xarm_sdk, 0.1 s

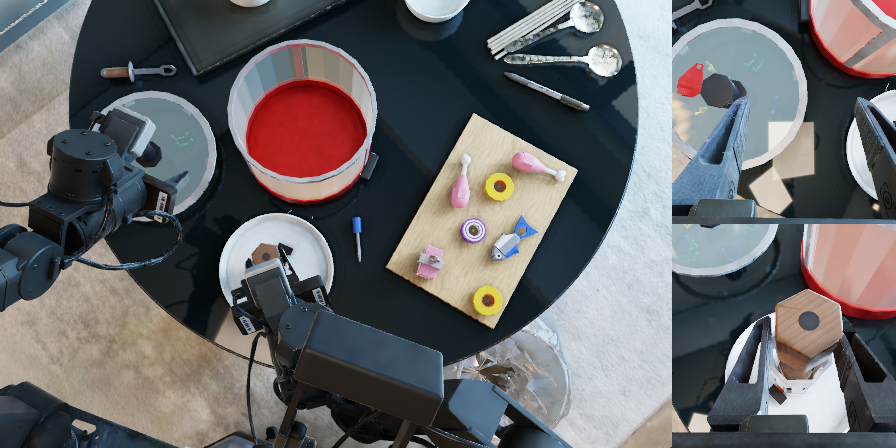R 285 131 162, 66 56 -50, 65 -76 -1, 35. L 352 298 202, 64 -6 -76, -9 -100 0, 64. Camera 239 19 960, 15 6 -99, 34 -94 0
right.set_servo_cartesian([285.3, 131.5, 161.8, -178.9, -60.2, 39.4])
right.set_gripper_position(291)
left.set_servo_cartesian([351.6, 298.4, 201.9, 179.9, -40.2, -5.0])
left.set_gripper_position(543)

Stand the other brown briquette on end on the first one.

right.set_servo_cartesian([283.4, 131.7, 161.2, -179.6, -59.9, 40.5])
right.set_gripper_position(74)
left.set_servo_cartesian([351.7, 298.7, 201.9, 179.8, -40.2, -5.0])
left.set_gripper_position(548)
